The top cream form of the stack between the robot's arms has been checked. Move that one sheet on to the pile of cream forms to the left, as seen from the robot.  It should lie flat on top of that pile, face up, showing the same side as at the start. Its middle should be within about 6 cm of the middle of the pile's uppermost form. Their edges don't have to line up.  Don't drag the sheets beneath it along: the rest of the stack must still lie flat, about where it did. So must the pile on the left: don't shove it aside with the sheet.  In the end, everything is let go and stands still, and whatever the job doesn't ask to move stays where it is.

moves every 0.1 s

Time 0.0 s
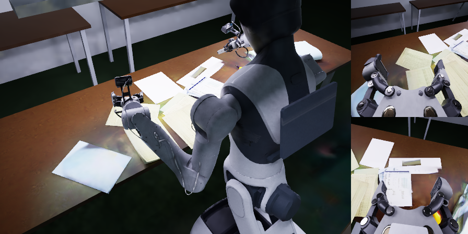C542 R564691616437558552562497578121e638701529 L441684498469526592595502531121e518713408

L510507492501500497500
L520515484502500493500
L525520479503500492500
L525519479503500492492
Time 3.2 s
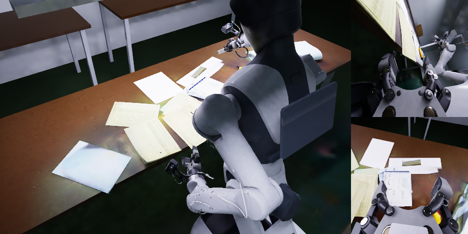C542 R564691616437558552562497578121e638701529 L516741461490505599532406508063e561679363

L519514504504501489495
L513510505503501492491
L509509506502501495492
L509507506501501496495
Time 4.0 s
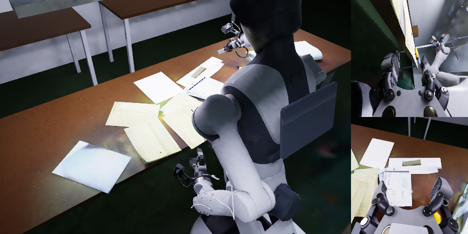C542 R564691616437558552562497578121e638701529 L523748464491501600519402503053e556684363

L507505503501501497500
L504504502
L502502501
hold
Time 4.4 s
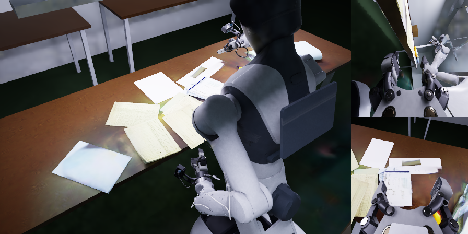C542 R564691616437558552562497578121e638701529 L525749465491501600517401502053e555684363

hold
hold
L497494512496500504526
L494489522492500506526
L493487517495499505517
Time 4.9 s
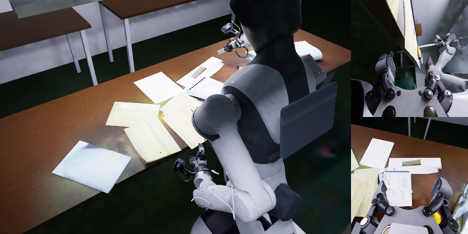C542 R564691616437558552562497578121e638701529 L524747470492507599522403509077e557684364

L497494514498500502500
L498500515e493505501
L498498517e491507501
L499498511
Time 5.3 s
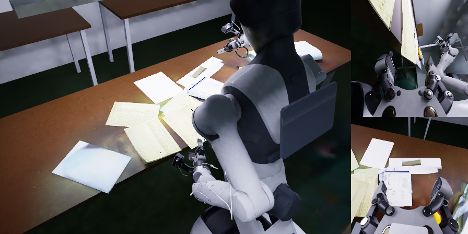C542 R564691616437558552562497578121e638701529 L523746475492508599522403510079e556685364

L499499509
L499500508
L499499509
L499499508
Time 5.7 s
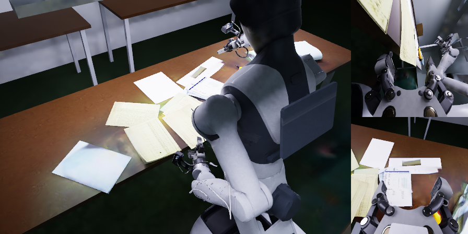C542 R564691616437558552562497578121e638701529 L522746478492508599523403510079e555687365

L500499508e494503500
L500500508e494504500
L500500506
L499500503499500501460
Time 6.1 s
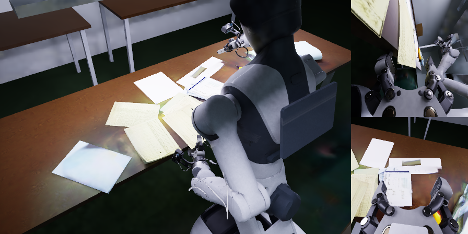C542 R564691616437558552562497578121e638701529 L522746481492508599523403510073e554688366

L500501500499500500460
L500499500500500500460
L500500500500500500460
L500500499500500500465
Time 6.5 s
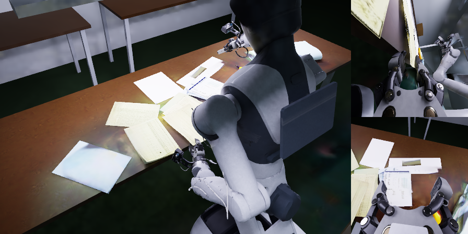C542 R564691616437558552562497578121e638701529 L522746481492509599523403510014e554688366

L500500499500500500481
L500500500500500500492
L500500500500500500492
L500500500500500500492
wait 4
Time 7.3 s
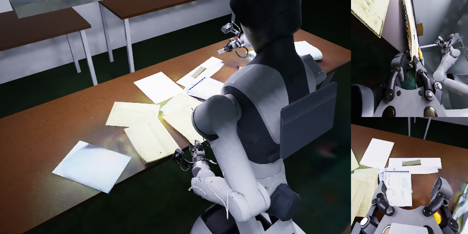C542 R564691616437558552562497578121e638701529 L522746481492509599523403510009e554687365

L496484503501500500492
L493467506502500500492
L486455510503500500492
L480452512503500500492
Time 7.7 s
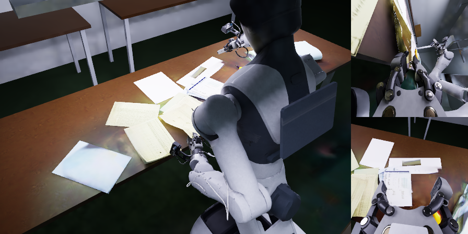C542 R564691616437558552562497578121e638701529 L518733484491506599522403508009e553685363

L473451514504500500492
L469453514504500500492
L463456515504501501492
L460457515504501501492
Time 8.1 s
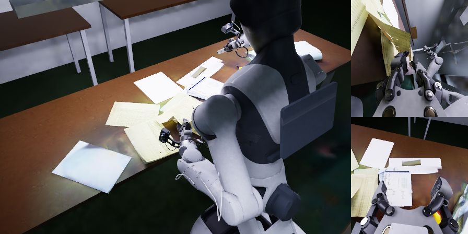C542 R564691616437558552562497578121e638701529 L505715490492502600520402503009e546687362

L456460515504500501492e477518509
L455462514504500501492e475520512
L459470510503500501492
L464476507503500502492
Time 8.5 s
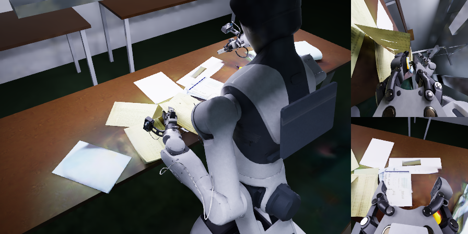C542 R564691616437558552562497578121e638701529 L488702494492497600520402499009e536694365

L467481506
L478488504
L477488503502500501492
L471488502
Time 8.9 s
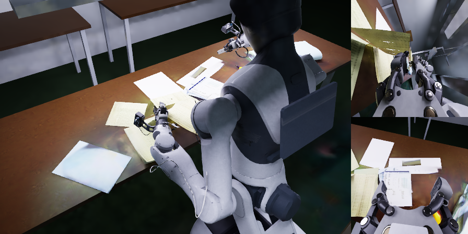C542 R564691616437558552562497578121e638701529 L478697496492495600521402497009e529697368

L464485502502500500492
L476490502
L476492500502500501492
L470492498
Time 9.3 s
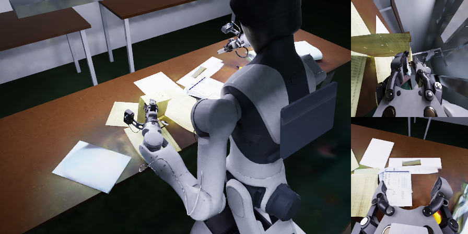C542 R564691616437558552562497578121e638701529 L467693496492492599520402494009e522699371

L465489497502499500492
L475492498e489505509
L480496496
L480497494502500500492
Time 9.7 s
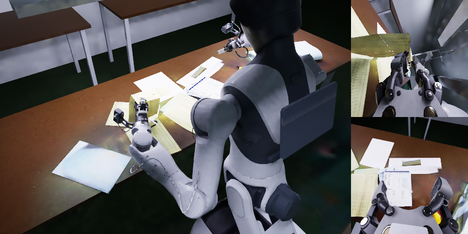C542 R564691616437558552562497578121e638701529 L457690495492490599520402492009e516700374

L481498494
L485498495
L489497496
L491498497
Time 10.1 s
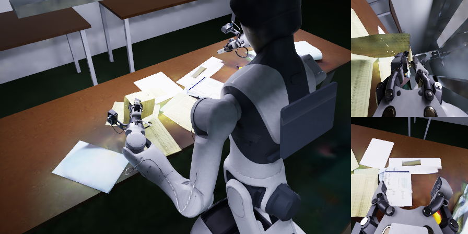C542 R564691616437558552562497578121e638701529 L452689493492489599520402491009e513700375

L492498498501500500492
L492498498
L492499497
L492498497
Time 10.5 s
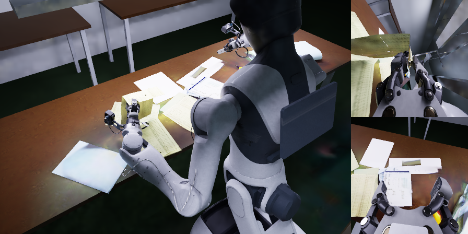C542 R564691616437558552562497578121e638701529 L449689492492489599520402490009e512700375

L495499498
L498499500
hold
hold
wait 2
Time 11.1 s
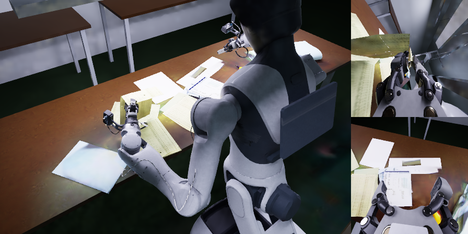C542 R564691616437558552562497578121e638701529 L448689492492489599520403490009e512700375

L507510491
L513520482
L513523481
L513521480
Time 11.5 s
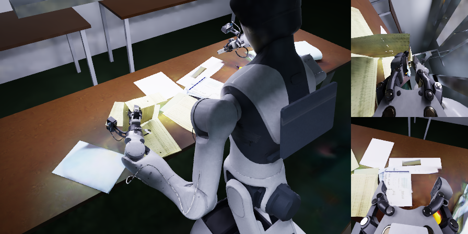C542 R564691616437558552562497578121e638701529 L452695486492488599521403490009e517699372

L516521476
L514520479
L514520479496499498492
L516521476494499498492
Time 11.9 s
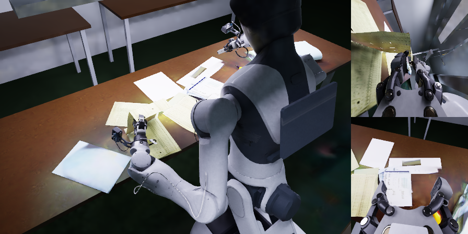C542 R564691616437558552562497578121e638701529 L458702477492491599520402493009e525696367

L515519478494500498492
L514520479492500498492
L515522478490500498492
L514521480491499498492e519489491
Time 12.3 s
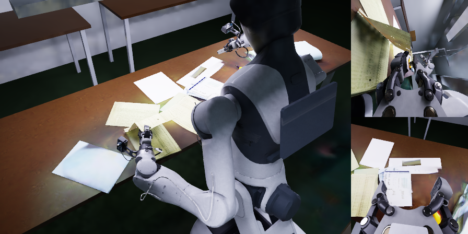C542 R564691616437558552562497578121e638701529 L464711469492503600517402504009e532691362

L513522481491499497492e518490493
L514525480490499497492
L512524482491500498492
L511526484492500498492
